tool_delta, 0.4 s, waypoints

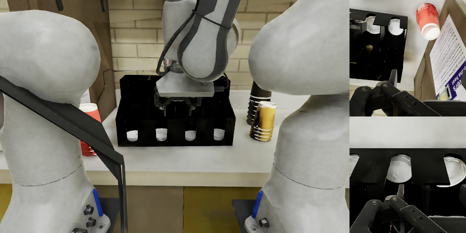R 10 227 637, -1 91 41, -100 0 -3, 77. L -209 -60 523, -7 91 42, -99 0 -16, 88. Camera 354, 0 35 94, 100 -1 0

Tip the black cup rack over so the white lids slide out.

R501504562500500499500 L500500500500500500499
